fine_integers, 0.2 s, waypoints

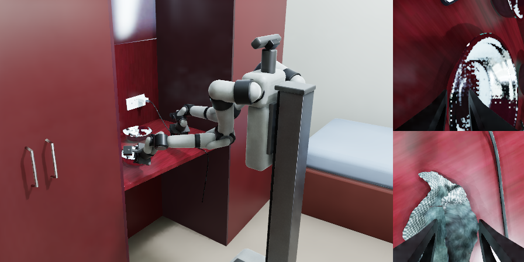R 655 -119 35, 53 -16 -83, -37 -93 -5, 46. L 591 243 43, 80 -7 -59, 49 -50 72, 23. Base. Camera -744 1422 834, 59 -73 -34, -78 -63 0
65473,-11932,3492,28918,-5759,8973,4561,59142,24303,4314,21248,11793,10219,2275,0,0,0

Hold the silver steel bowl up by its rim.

65459,-12013,3463,28918,-5759,8973,0,59107,24298,4220,21268,11795,10214,0,-18,0,3
